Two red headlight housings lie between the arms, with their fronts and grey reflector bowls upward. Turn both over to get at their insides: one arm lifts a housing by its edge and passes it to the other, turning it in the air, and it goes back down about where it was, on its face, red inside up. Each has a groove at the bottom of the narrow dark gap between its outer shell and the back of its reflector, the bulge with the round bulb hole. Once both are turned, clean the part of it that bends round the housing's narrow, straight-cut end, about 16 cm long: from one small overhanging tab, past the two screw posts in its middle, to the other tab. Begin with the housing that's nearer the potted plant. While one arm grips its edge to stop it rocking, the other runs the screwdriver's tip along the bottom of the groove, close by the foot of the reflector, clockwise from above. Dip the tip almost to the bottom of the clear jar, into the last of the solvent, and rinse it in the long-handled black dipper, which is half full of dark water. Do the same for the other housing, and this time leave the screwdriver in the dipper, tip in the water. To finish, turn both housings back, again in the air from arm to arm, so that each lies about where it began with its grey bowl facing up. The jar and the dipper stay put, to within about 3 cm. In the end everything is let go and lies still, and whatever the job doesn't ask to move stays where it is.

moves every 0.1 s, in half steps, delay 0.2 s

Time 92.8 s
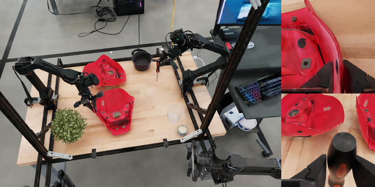C552 R526726481420557484479496598023 L436770424539576449408532476006

R476498559500526502490
R482500546500520500490
R484500546500518500490
R480498558500524500490
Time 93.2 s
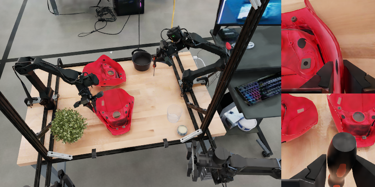C552 R522726490418558497493495600023 L436770424539576449408532476006

R484496548500520502490
R484496544500518502490
R482496560502524500490
R486496547502518500490
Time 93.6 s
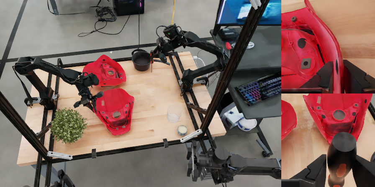C552 R518727499420559507506496600023 L436770424539576449408532476006

R486496547500518500490
R482494558498522502490
R488494547500518502490
R488496547500518500490
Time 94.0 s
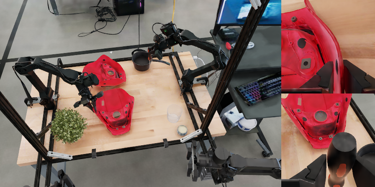C552 R514727511422560519521496598023 L436770424539576449408532476006

R484494560500522500490
R488494547500516502490
R489496549500518502490
R482496560498522502490
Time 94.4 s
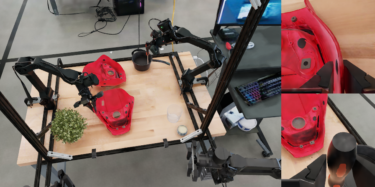C552 R512726521425559530534496594023 L436770424539576449408532476006

R488496545498516502490
R488496547501516504490
R484498560501520504490
R486498545500516502490
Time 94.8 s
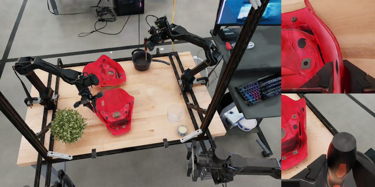C552 R509726530428559537544497590023 L436770424539576449408532476006

R486504545500516502490
R482508558501520504490
R488506547501516504490
R491526528500510502490
